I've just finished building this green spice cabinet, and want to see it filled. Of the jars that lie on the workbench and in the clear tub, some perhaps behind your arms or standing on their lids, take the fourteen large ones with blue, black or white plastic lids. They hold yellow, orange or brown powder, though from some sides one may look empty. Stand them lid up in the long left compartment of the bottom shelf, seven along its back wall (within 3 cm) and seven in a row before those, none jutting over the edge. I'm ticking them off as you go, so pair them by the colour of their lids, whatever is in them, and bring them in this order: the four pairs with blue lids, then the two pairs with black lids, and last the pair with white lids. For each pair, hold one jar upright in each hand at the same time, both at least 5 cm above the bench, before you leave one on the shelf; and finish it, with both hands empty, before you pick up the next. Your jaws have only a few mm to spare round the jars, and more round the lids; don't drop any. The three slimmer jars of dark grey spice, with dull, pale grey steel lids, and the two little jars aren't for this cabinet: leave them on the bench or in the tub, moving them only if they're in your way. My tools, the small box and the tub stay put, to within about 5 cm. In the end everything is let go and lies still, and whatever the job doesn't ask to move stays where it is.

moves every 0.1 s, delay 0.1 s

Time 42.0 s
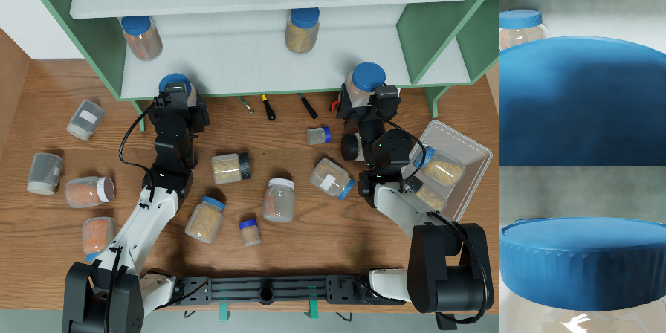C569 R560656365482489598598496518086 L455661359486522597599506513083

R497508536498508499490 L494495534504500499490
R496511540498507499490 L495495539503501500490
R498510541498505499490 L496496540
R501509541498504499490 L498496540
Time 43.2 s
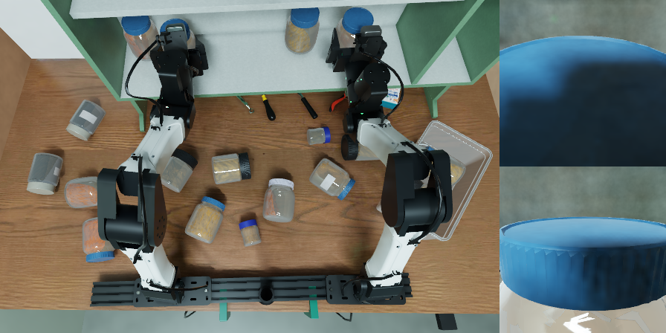C569 R559655404489489599599496510086 L452660399485519597599504514083

R500514525 L498502524
R500516521 L498504519
R499517518 L497505517501501500490
R498518515 L497505513
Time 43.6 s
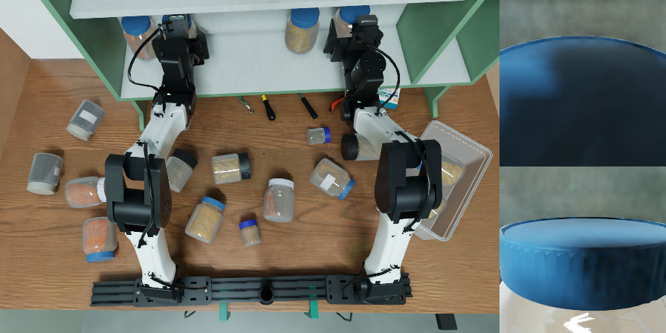C569 R558656412489488599599496510086 L452661407485519597599504514083

R497518513 L497505511
R497518511 L497504509
R496518510498499499490 L498503508
R497518509 L497503507
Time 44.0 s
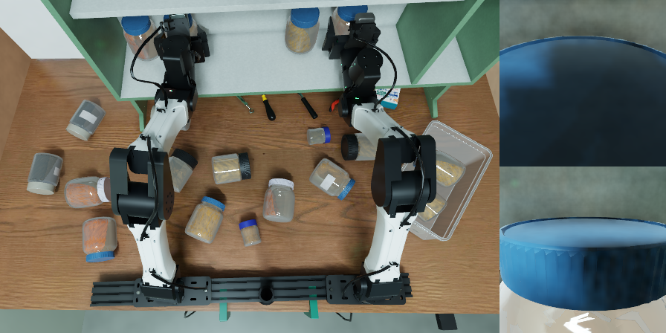C569 R558658415489488599599496510086 L452664410485519597599504514083

R498518509 L497504507
R498519508 L497504506
R498518508 L497504506
R497516506 L497501505
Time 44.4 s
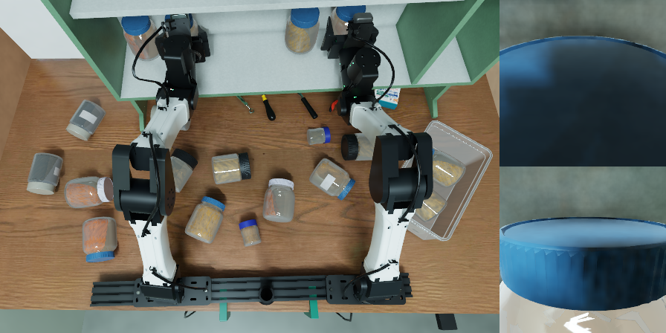C569 R558660417489489599599496510086 L452666412485520597599504514083

R497514504 L497498503
R498511503 L497496502
R498510503 L497495501
R498510503 L497495501
R498511503 L497496501
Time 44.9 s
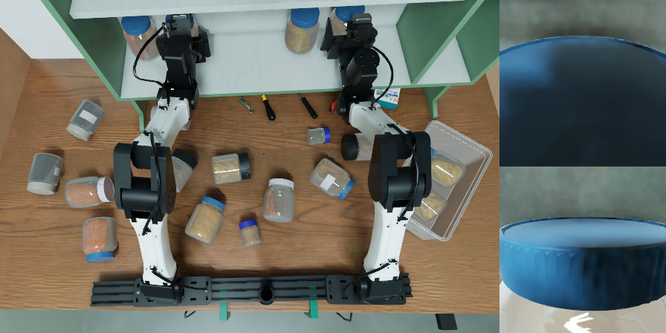C569 R558662418489489599599496510086 L452667413485520597599504514083

R499511502 L498497501
R499507501 L499498501
R499502500
hold
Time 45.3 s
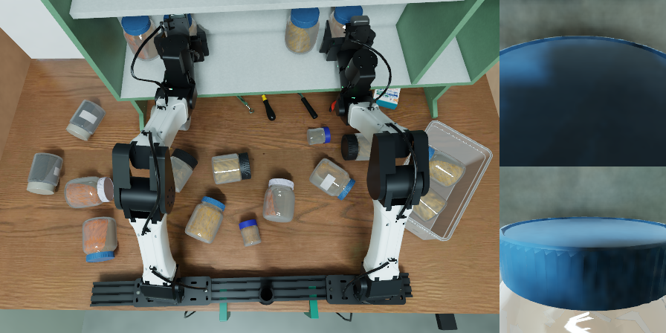C569 R557665418489491599599495510086 L451666413486519597599504514083

hold
hold
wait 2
R500500500500500500514 L500501500500500500514
R500501500500500500507 L500500499500500500510
